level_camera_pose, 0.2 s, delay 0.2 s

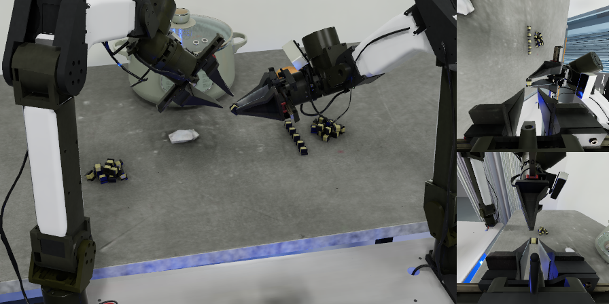R 24 592 1085, -95 26 -18, -19 -1 98, 17. L -10 565 1072, 72 68 15, 66 -74 14, 26. Camera 748, 0 53 85, 100 0 0
R506648521405526482481499598017 L498641518572568515566426514026

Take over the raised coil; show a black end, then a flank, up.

R506647521405523479478499598000 L499643519572567516566426515026
